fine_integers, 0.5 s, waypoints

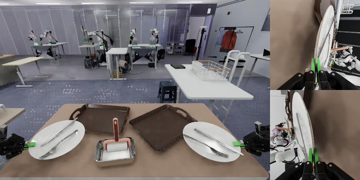R 325 -487 65, 28 88 -39, -13 -37 -92, 6. L 311 516 66, 42 -82 -39, 17 -35 92, 6. Camera -113 -2 573, 90 2 -44, 2 -100 -1
32518,-48710,6508,-19481,3139,-1974,643,31119,51562,6581,19314,4649,3160,608

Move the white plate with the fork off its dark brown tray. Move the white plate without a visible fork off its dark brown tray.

27327,-53103,5883,-19629,3924,-2540,44,25594,55318,5927,19493,4668,3012,5
